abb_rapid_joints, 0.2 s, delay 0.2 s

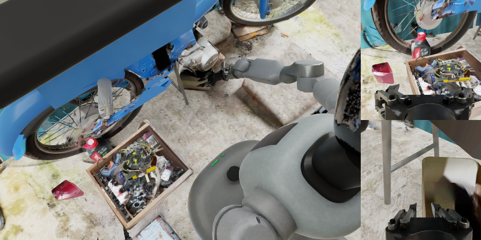R joints -20 55 -38 38 40 5 -31, 616 -263 87, 55 49 -68, 71 -70 6, 30. L joints 127 -59 -78 -101 -37 1 43, 235 520 315, 79 -20 -58, -25 -97 -1, 97. Camera 101 295 1281, 31 -25 -92, -63 -77 0
T_ROB_R: MoveAbsJ [-20.3,55.1,-37.8,37.7,40.0,4.8,-30.6], vmax, fine, tool0;
T_ROB_R: g_MoveTo 29.6;
T_ROB_L: MoveAbsJ [127.3,-58.6,-78.2,-101.3,-37.1,1.1,42.7], vmax, fine, tool0;
T_ROB_L: g_MoveTo 96.6;

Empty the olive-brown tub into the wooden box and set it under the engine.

T_ROB_R: MoveAbsJ [-23.4,45.1,-36.9,51.7,41.2,1.7,-27.5], vmax, fine, tool0;
T_ROB_R: g_MoveTo 35.8;
